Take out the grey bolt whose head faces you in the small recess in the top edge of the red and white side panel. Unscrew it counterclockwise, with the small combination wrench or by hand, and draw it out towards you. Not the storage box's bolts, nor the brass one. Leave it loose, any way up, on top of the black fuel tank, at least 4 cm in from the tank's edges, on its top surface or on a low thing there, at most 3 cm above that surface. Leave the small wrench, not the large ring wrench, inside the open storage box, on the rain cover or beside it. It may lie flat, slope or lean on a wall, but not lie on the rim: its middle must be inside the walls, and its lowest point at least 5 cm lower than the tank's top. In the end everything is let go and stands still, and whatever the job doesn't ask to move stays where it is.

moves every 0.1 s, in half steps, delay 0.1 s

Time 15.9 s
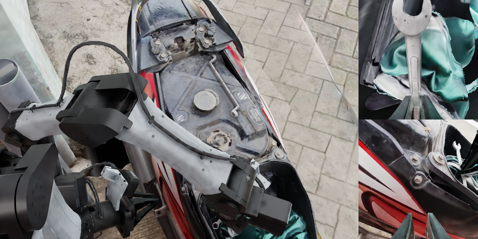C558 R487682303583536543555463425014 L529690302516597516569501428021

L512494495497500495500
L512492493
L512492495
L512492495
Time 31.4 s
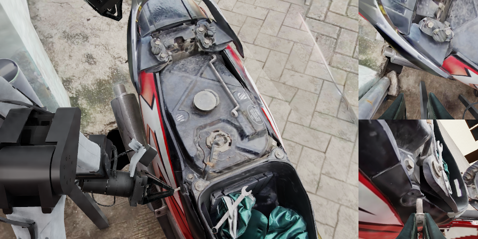C558 R496684310595533501526427436009 L465628395527594520566497425021

R490442524541500535492
R490450524538498537492
R492454525538498538492
R500464541531496539492
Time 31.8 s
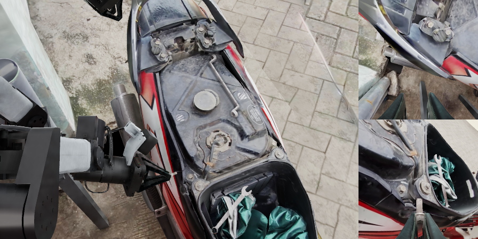C558 R494671314589545512535450421009 L465628395527594520566497425021

R507472564526494537492
R505486561517492531492
R506488574513490528492
R508490581511490530492
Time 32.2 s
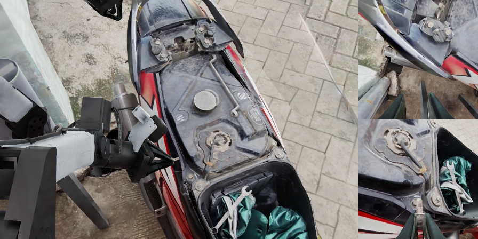C558 R496666321582555517541464416009 L465628395527594520566497425021

R516488593511490530492
R517494597509488529492
R516504591505486530492
R512506583503486530492
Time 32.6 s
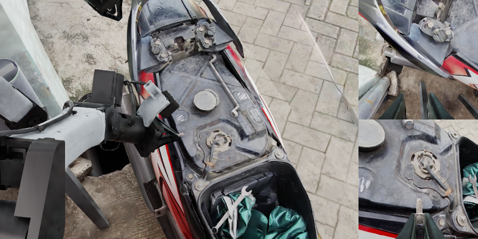C558 R498662335576561523546475415009 L465628395527594520566497425021

R513502588505486530492
R512500590507486531492
R514502592507486531492
R514502590507486531492
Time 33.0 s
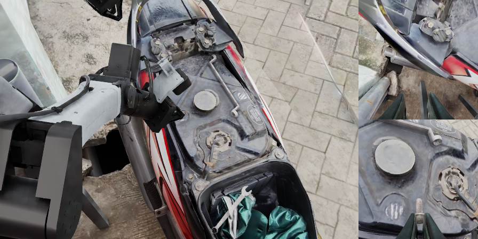C558 R502660348567569527551484415009 L465628395527594520566497425021

R514502590505486530492
R511504585505486530492
R510518581503486528492
R508530568502488525492
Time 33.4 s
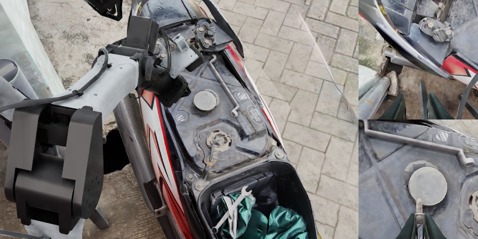C558 R505657363558575533555494416009 L465628395527594520566497425021

R504536550501488521492
R501540537500490516492
R502536532500492515492
R504532534503492511492
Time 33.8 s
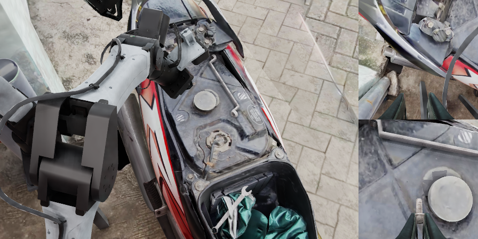C558 R506662370551579533557497418009 L465628395527594520566497425021

R507528531504494509492
R506526526504494507492
R508520527504494507492
R508520527504494507492
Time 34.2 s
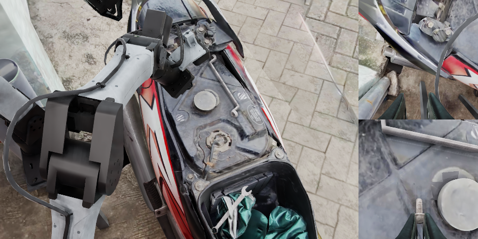C558 R506666372549581532557498418009 L465628395527594520566497425021

R508520527506494508492
R508522525504494507492
R507518522505494505492
R505512520505494505492
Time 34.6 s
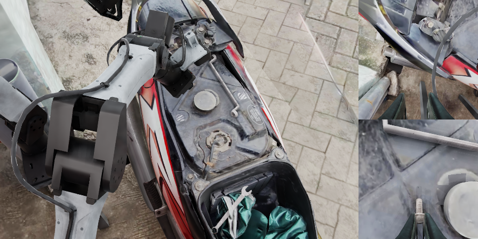C558 R507668374548581532558498418009 L465628395527594520566497425021

R504508516505494505492
R504504517507494504492
R504504517507494504492
R506504518507494504492
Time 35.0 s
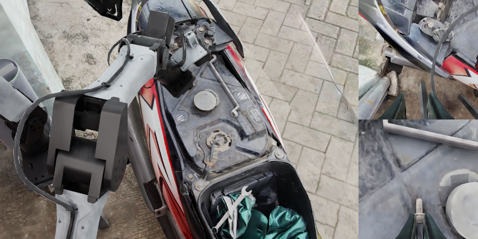C558 R507668374548582532558498418009 L465628395527594520566497425021

R506504516505496503492
R505504514506496501492
R501502511
R499498506
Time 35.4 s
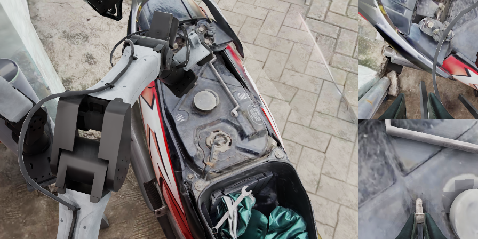C558 R508669376546581535559502420009 L465628395527594520566497425021

hold
R499504496
R500504494
R500504494
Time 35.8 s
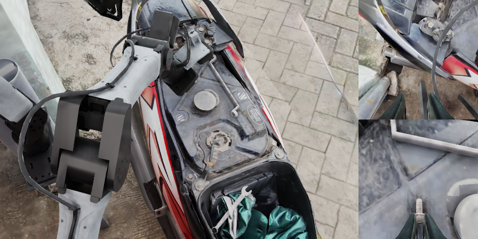C558 R508669376546581537560502420009 L465628395527594520566497425021

R499500496
R500496498
R500496498
R500496498
R500496498
R500496498500502500515
R500496498500502500515
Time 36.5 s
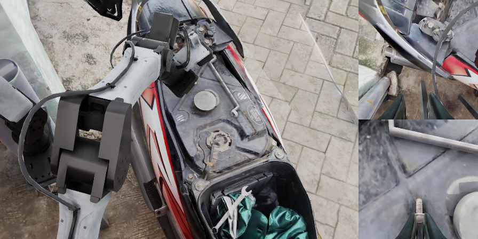C558 R508669376546581536560502420010 L465628395527594520566497425021

R500496498500502500512
R500496498
R500496498
R500496498
